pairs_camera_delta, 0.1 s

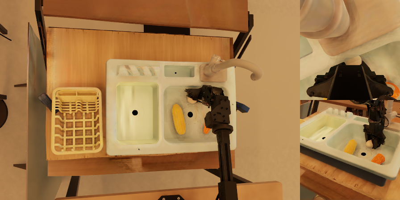R 140 -10 809, -21 -9 97, 88 43 22, 32. Camera 796, 22 -4 -97

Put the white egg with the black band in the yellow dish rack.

position x=+4 y=-2 z=-13 rotation rx=+0.9 ry=+0.2 rz=+0.2 grip=-4
